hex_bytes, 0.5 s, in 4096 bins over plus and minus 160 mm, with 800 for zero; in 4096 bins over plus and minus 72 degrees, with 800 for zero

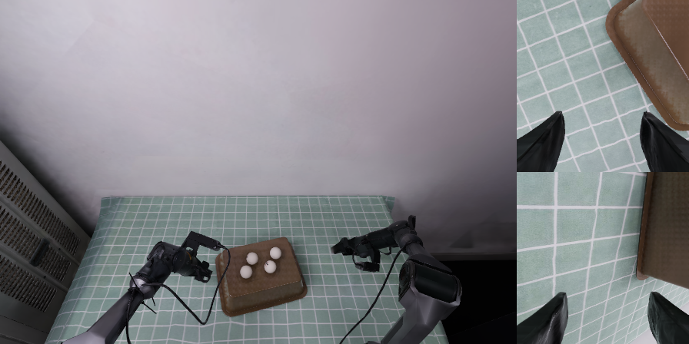R 313 851 416, -62 77 14, -78 -60 -17, 56. L -178 790 326, 9 96 27, 93 2 -36, 55. Camera 950, 2 73 68, 100 -2 0

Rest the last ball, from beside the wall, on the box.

80080080080080080070980180A7FF800800800713
